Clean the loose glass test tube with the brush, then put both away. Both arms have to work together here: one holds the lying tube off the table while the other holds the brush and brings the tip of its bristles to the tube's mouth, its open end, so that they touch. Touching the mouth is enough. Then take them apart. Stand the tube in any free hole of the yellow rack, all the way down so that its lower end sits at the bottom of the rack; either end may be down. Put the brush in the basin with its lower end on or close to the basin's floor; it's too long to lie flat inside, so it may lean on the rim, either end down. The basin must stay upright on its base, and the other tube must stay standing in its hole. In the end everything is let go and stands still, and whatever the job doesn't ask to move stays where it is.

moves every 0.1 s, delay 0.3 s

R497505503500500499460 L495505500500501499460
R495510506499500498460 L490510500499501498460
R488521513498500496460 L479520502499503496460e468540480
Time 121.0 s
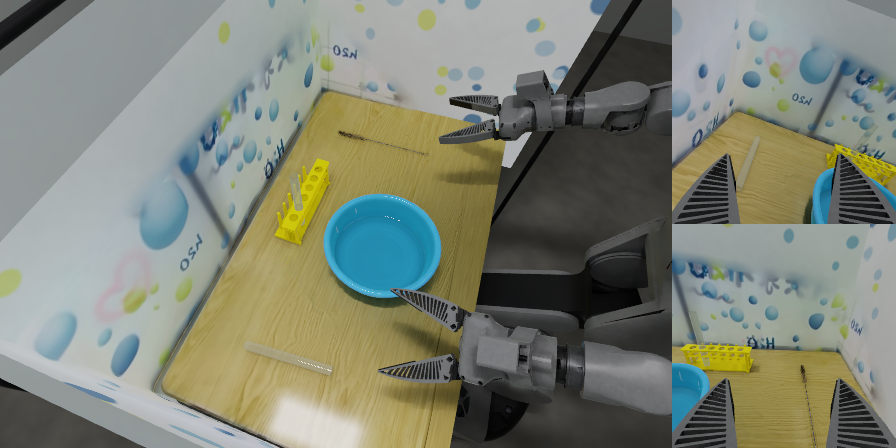C559 R564663420413538531532497595119e709620348 L522662295412537529518469593119e679620256

R482530517496500494465 L470528501498504494476e452552474
R476536523496500492474 L460535504495507494485
R472539526496500491495 L453538505494507494500
R469540527496500491500 L450539504493508495500
R468540528496500491500 L450539504491509495500
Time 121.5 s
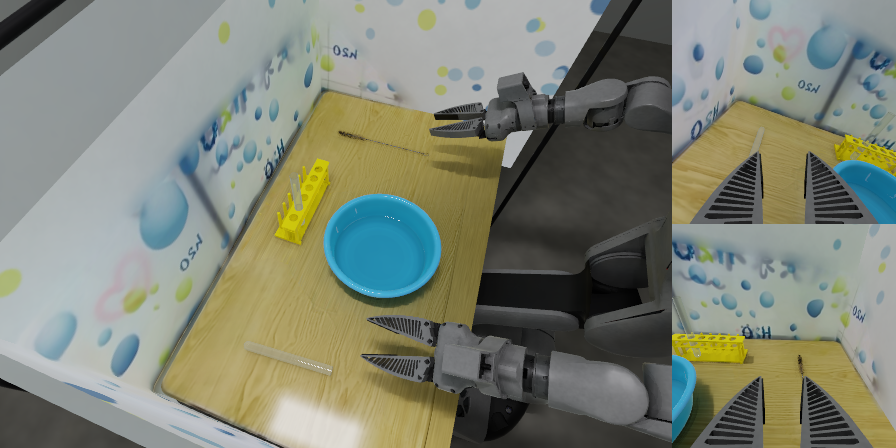C559 R559675427417548529532498595037e698635356 L512675294417546532520471594050e662635250

R469540528495500491500 L451540503487510494500
R470540528495500491500 L451540502484511494500
R473535525497500492500 L456535500484511495500e419498473
R476530522497500492500 L461530498484510495500e425489476
R483521515498500494500 L471521495488507496500
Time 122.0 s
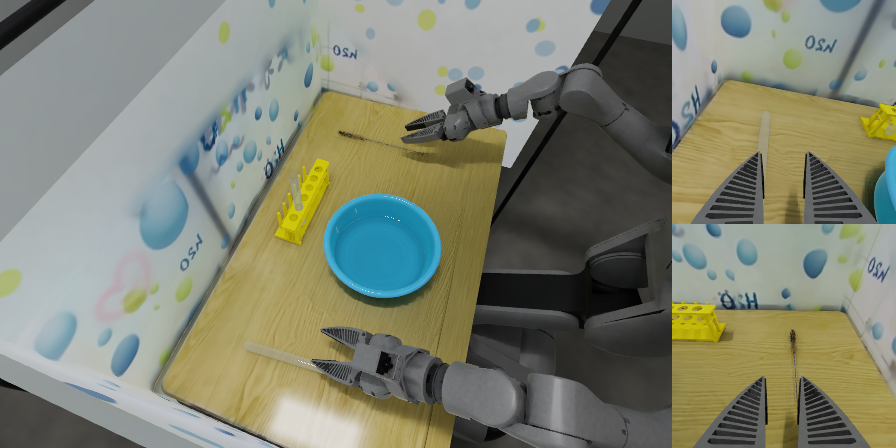C559 R547695440426562526533500594038e676655372 L491696296428560534531483594050e629651242

R487513510499500497500 L478511495492505497500
R494507504e494501511 L490505498496503498500
R498503501e499500507 L496500499
hold
hold
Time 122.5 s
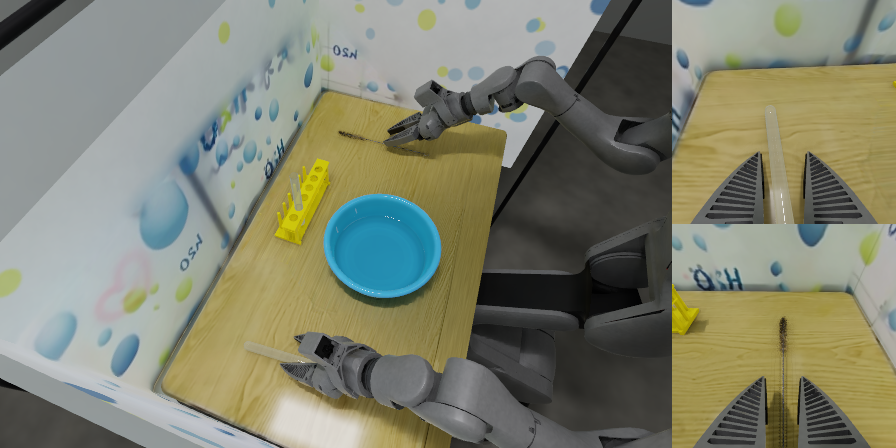C559 R538707448433570524533500594038e660660384 L477708296438572530543499590050e601648234

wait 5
R499504500500499500496 L499505498500500500495
R499508500 L499509497500500500495
R500509499 L498508497
R501507498 L500506498
R500506498499500500495 L500505499500500501495
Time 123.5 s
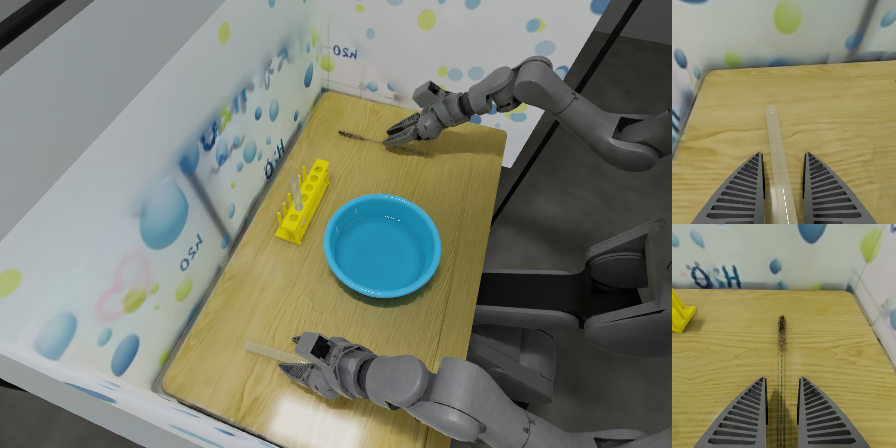C559 R537709449433570524533500594034e660659386 L476710295438573530543500590045e599648233

R500506499499500500495 L499506500500500501495e499495493
R500506499 L499506500e498494493
R499506499 L498506496
R499507499 L499506498
R500505499 L500504500
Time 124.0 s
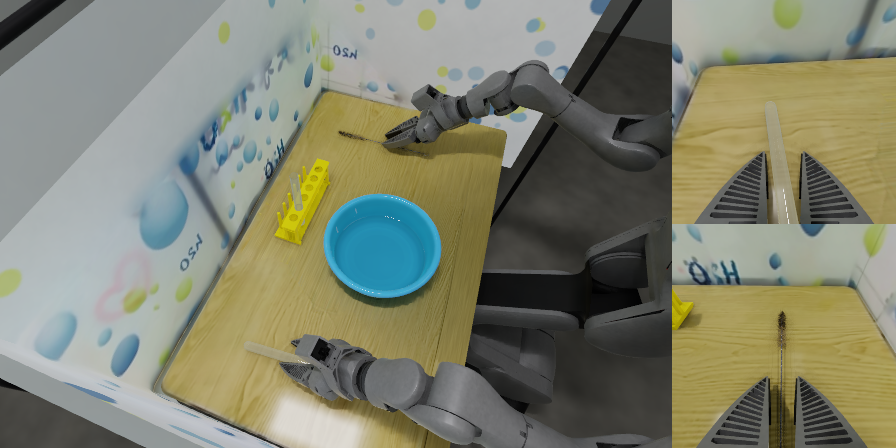C559 R537711449433570523533500594029e660659386 L476712295438572530544500590040e599647232

R500502499500500500471e503499504 L500501500500500500460
R501501499500500500471e503499504 L499500500500500500460
R502501500500500499492 L499500499500500500480
L500501499500500500482
R501501499 L500501500500500500482
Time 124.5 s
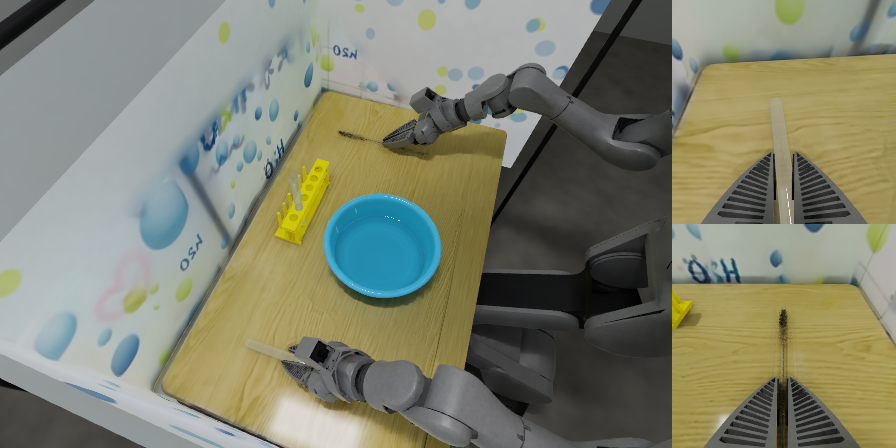C559 R537713449432570523533501594002e661659386 L476714295438572530544500590019e599646231

R501502499 L500500500500500500482
R501501499
hold
hold
hold
hold
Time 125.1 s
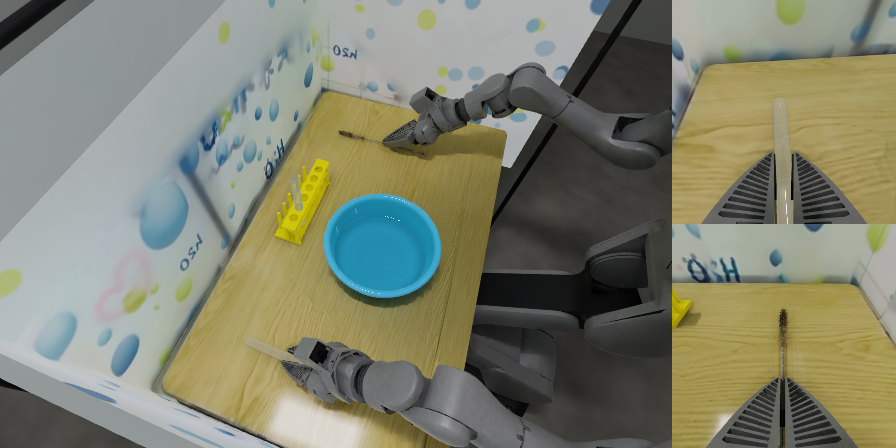C559 R537713449433570523533501594002e661659387 L475714294438572530544500590019e599646231

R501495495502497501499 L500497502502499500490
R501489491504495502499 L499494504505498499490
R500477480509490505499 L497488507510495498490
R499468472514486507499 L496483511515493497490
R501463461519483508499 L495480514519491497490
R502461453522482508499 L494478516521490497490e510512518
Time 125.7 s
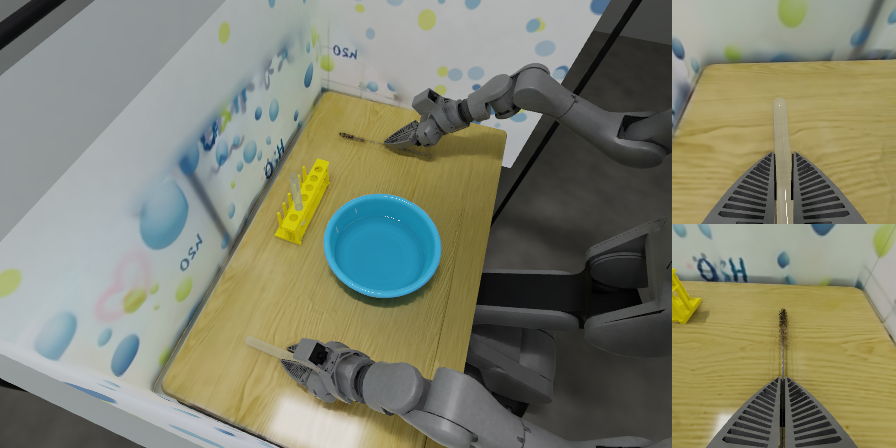C559 R537710445431569522528497596002e666658387 L475713295438572532541495591019e600647232

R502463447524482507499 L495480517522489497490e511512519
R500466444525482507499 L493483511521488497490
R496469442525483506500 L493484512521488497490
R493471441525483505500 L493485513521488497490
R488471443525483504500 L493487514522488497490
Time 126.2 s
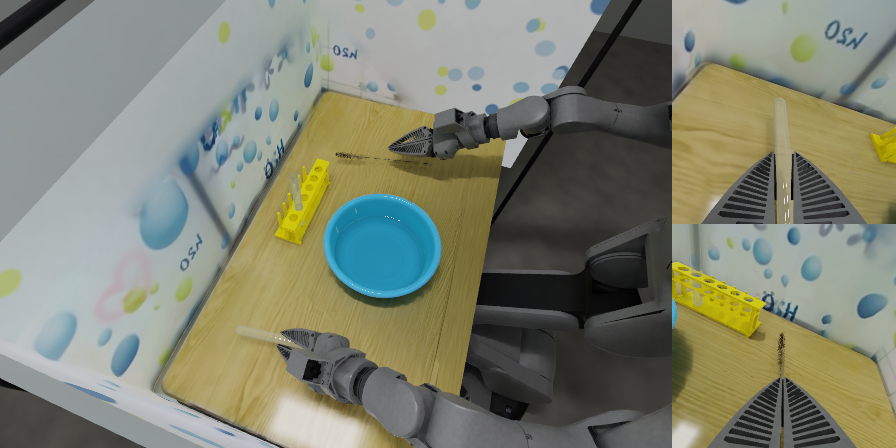C559 R537691420416550521500460592000e689647391 L473702303435560546523458588019e605653242

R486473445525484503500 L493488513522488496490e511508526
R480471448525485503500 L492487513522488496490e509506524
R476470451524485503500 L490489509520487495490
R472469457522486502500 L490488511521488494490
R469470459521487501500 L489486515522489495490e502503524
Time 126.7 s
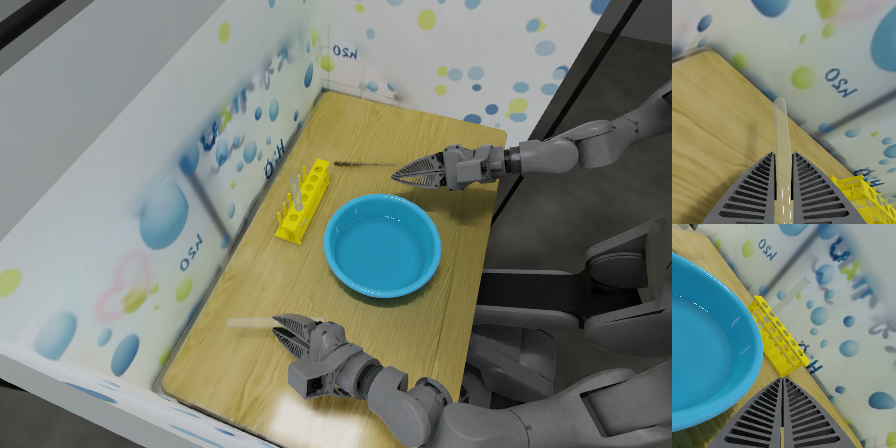C559 R533681387409539513477426563000e687644404 L470695310428546552502427568019e611659257

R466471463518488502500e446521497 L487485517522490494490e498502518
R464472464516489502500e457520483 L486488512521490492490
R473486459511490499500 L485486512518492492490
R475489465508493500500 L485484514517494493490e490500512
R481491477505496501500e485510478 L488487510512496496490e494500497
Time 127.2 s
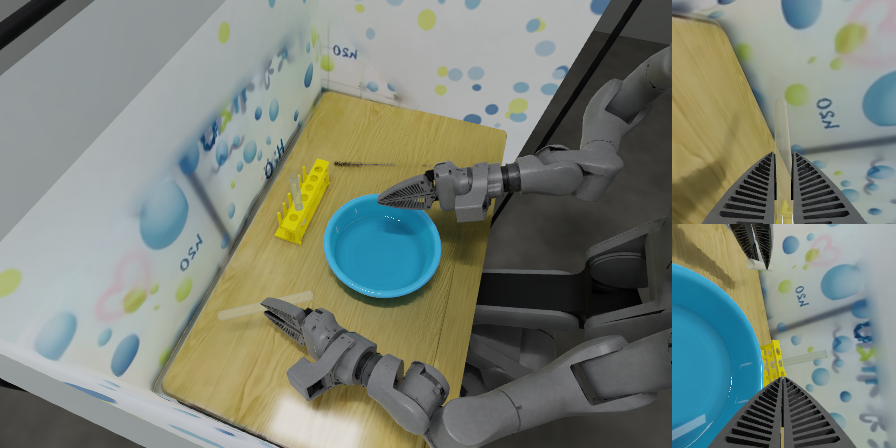C559 R522672367407537505466411530000e666652410 L465688316423535553485409538019e612661268

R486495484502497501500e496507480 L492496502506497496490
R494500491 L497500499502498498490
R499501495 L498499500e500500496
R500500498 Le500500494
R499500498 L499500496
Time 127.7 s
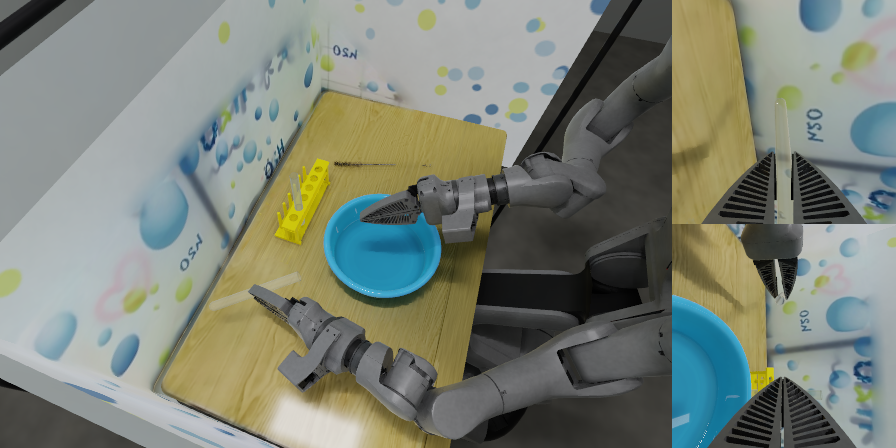C559 R513668354407537501464408518000e656658401 L460683321422531554473405516019e609661273

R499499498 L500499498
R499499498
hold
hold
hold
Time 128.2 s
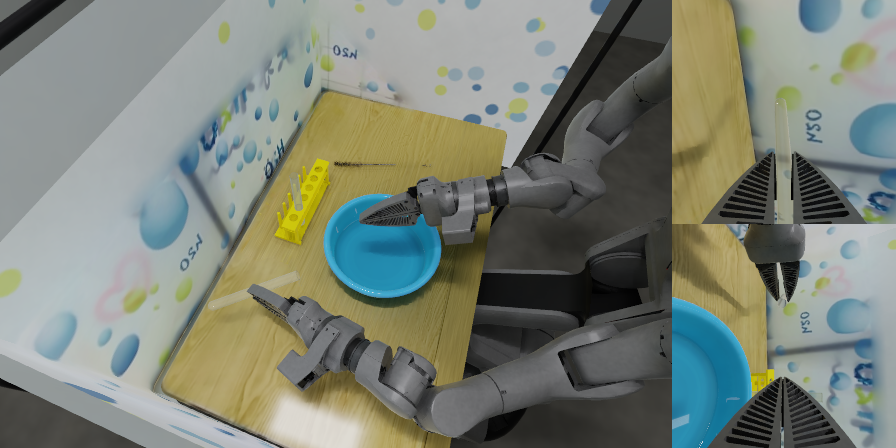C559 R513668354407537500464408518000e656658400 L460683321422531554473405516019e609661272

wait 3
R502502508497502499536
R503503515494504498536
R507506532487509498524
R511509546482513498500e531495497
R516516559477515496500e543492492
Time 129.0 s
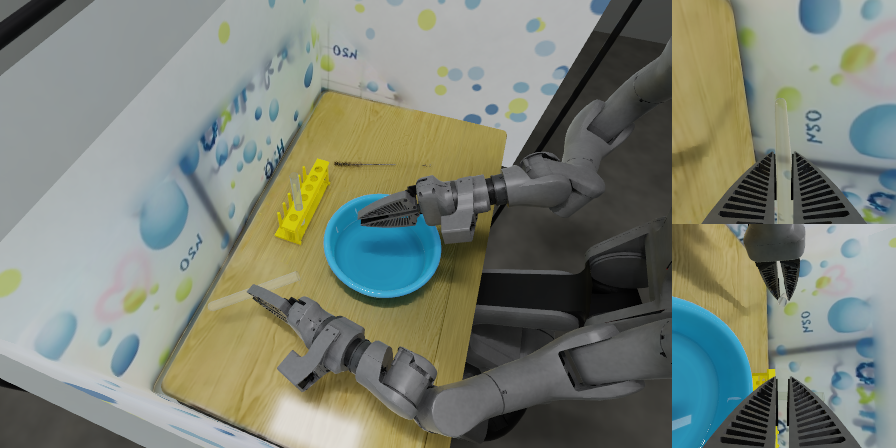C559 R514669356408538501463410522032e659657400 L460683321422531554473405516019e609661272

R520524559472516495500
R522528557472516497500
R521531554472515497500
R521536552471514497500
R519539551471514498500
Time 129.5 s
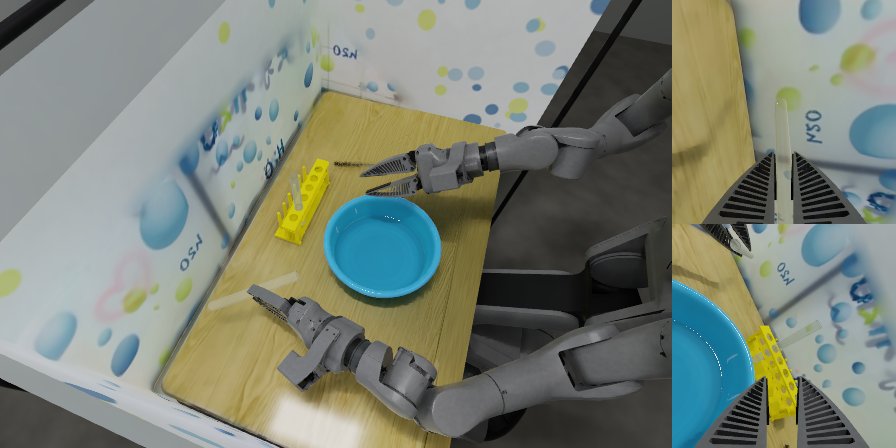C559 R518675385410543508470427562035e671655397 L460683321422531554473405516019e609661272

R518543550471514499500
R516545548470513500500
R513542542473511501500
R509537536477510501500
R504524524484506501500
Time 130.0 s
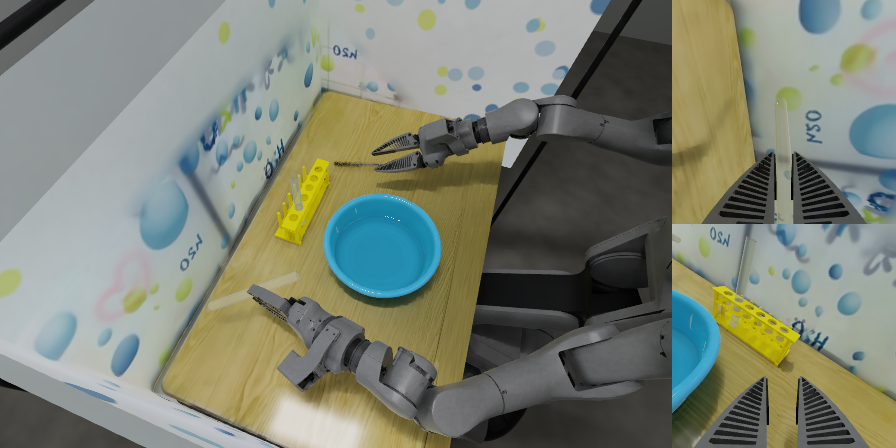C559 R527695417414550506491474596035e680654382 L460683321422531554473405516019e609661272

R501514515490504501500
R499505507495502501500
R498500501
R498498499
R498498499
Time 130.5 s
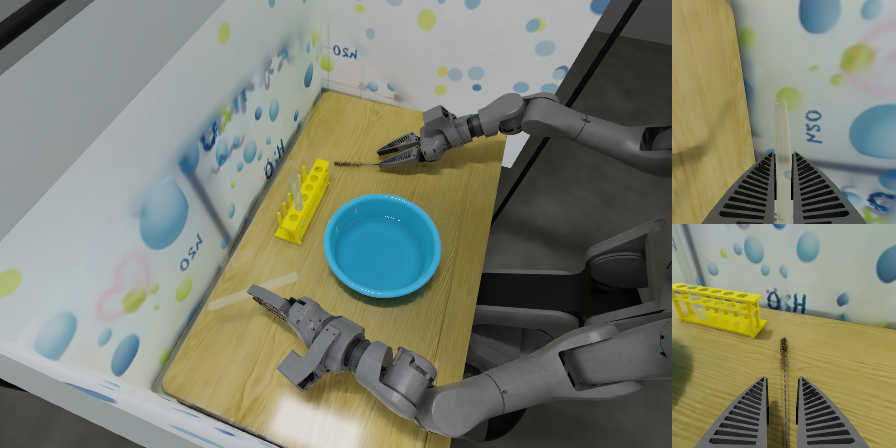C559 R531708429414551502502499600035e674656378 L460683321422531554473405516019e609661272

R498498499
R498498499
R498499499
hold
hold
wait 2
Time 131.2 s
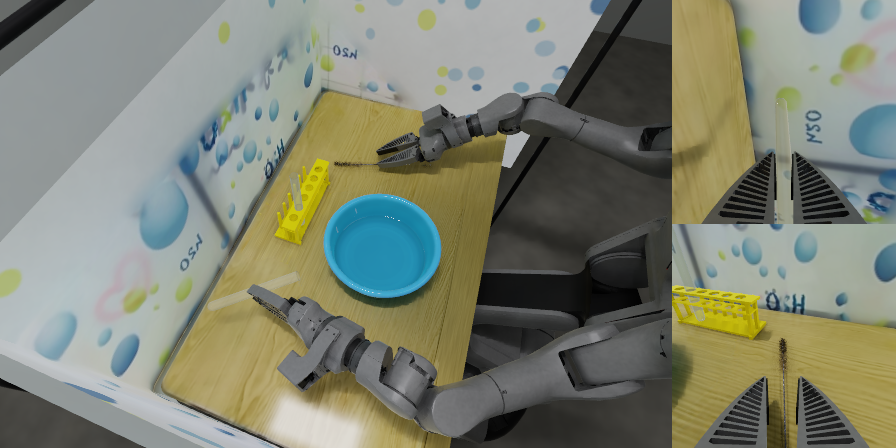C559 R530707429413550502502500600035e673656378 L460683321422531554473405516019e609661272

R498505500500499500494
R496509501500498500494
R496506501
R496504500500499500496
R496504499
R496505500
R496505500501499501500
R497504500
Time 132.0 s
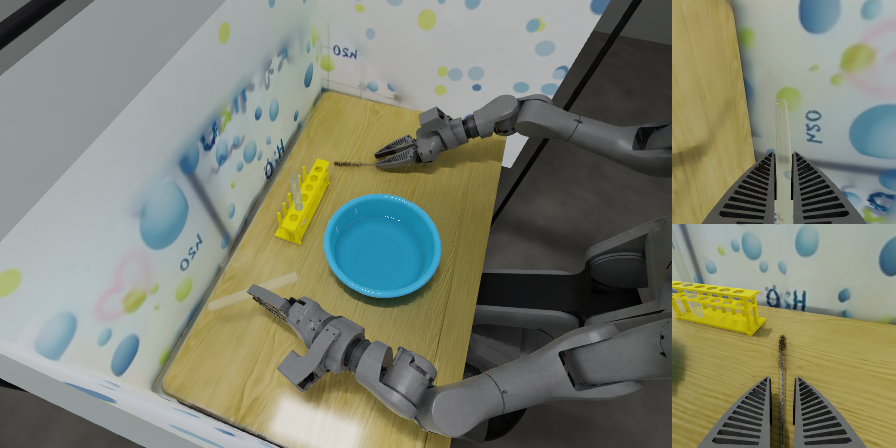C559 R529711429414550500501501600025e671657379 L460683321422531554473405516019e609661272

R498504501
R499504501
R499503500
hold
hold
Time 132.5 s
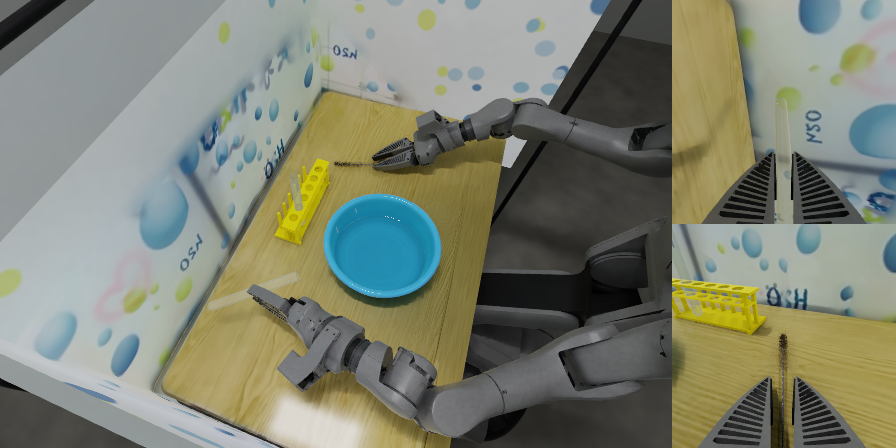C559 R528713429413549500500501600025e670657380 L460683321422531554473405516019e609661272

hold
hold
hold
hold
hold
hold
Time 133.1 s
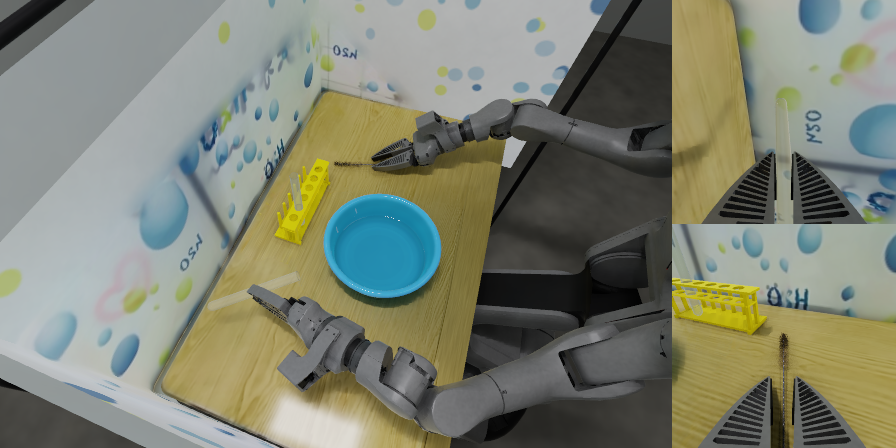C559 R527713429413549500500500600025e670657380 L460683321422531554473405516019e609661272

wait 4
R501502501500499499492
R501503501500499499492
R501502501500500499480
R501502501500501500484
R501502500
hold
R501502500
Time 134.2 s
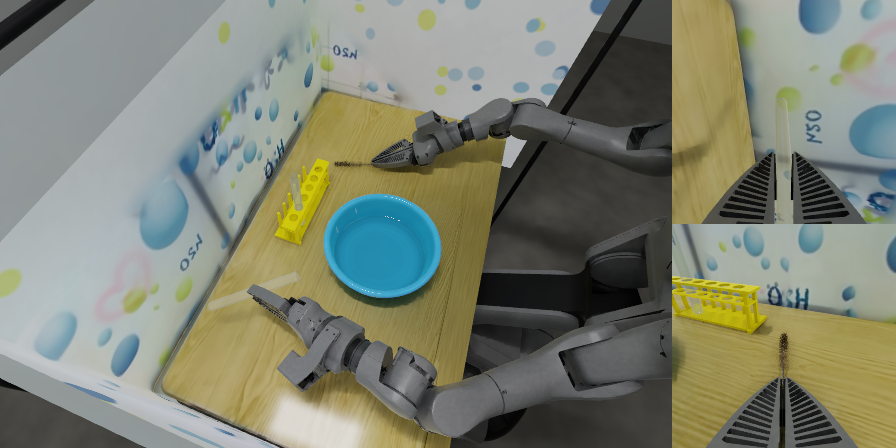C559 R527713429413549499499500600002e670657380 L460683321422531554473405516019e609661272

R501501500
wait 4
R504495495502498499499
R506489491505497499499
R509476479511493501499
R510465470516490502499
R508457457521487504499
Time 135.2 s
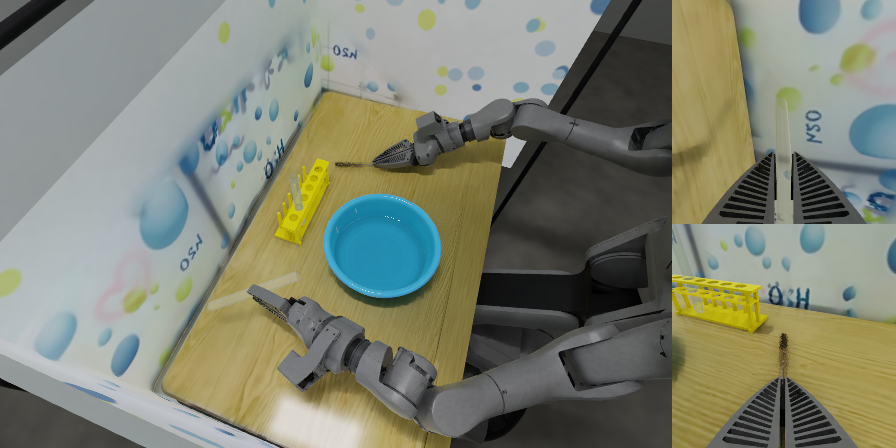C559 R528712427414550500498497600001e674656380 L460683321422531554473405516019e609661272

R505453449524485506499
R499456442524483507499
R493459439524482508499
R486462437524482509499
R481465437524482509499
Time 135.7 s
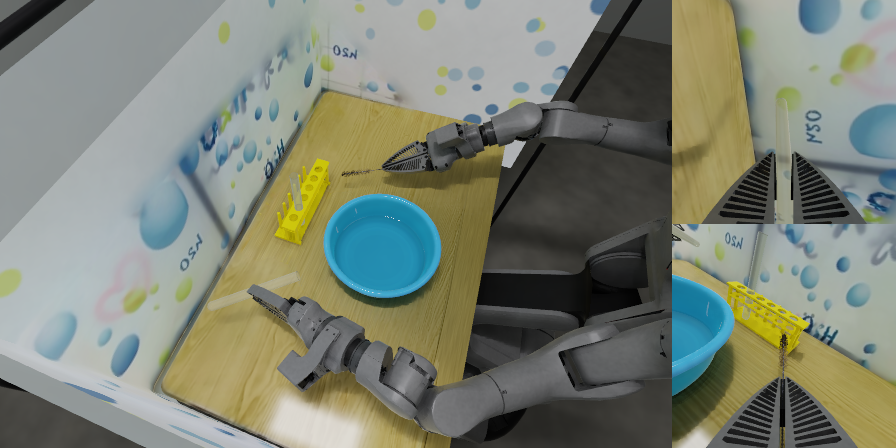C559 R532695409411546498480464591001e687650380 L460683321422531554473405516019e609661272

R476466439524482510499
R473467441525482510499
R470470444525483508499
R467472447524485508499
R466475458519489507499
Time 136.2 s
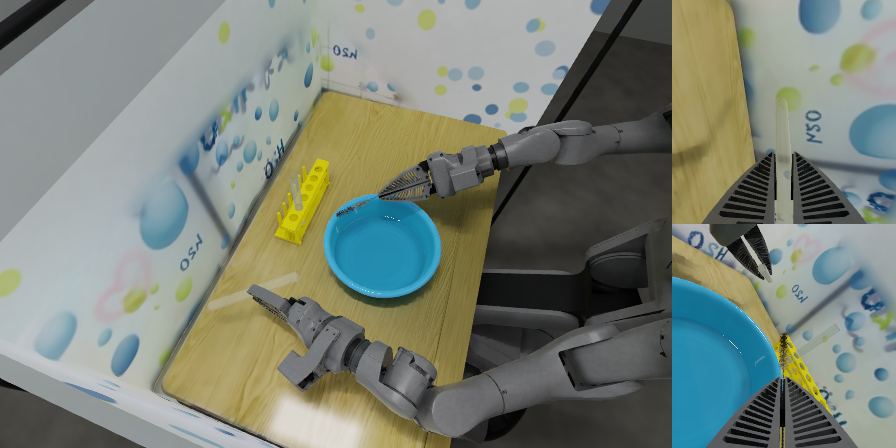C559 R524680375408536487463426557001e688648389 L460683321422531554473405516019e609661272

R469482466514492505499
R476487479508496504499
R483492489503498502499
R491497496
R496497500
